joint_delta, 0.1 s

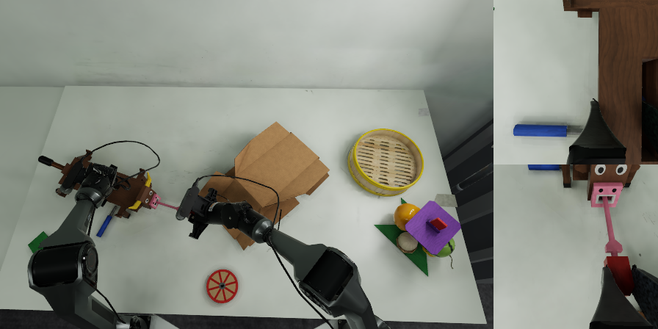R joints 50 123 -86 45 22 -59, 312 163 76, 22 66 -72, 95 -31 0, 21. L joints 10 107 -71 30 48 -81, 374 445 60, 14 41 -90, 95 -31 0, 41. Camera 62 -21 943, 42 2 -91, 2 -100 -2

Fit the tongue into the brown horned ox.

R507524461472505535479 L495507507494498499459
